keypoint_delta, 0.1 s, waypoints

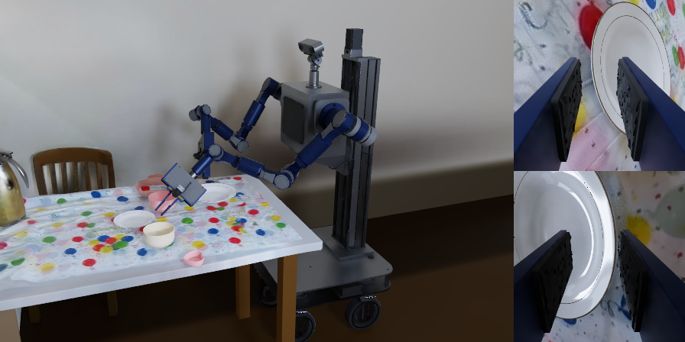R -219 758 2025, 4 81 -59, -29 58 77, 28. L -359 778 1699, -66 65 -38, -73 -67 14, 22. Base. Camera 825, 0 34 94, 100 0 0

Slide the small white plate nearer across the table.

R500501501500498498500499498 L483518480505504499498497500 B500500500
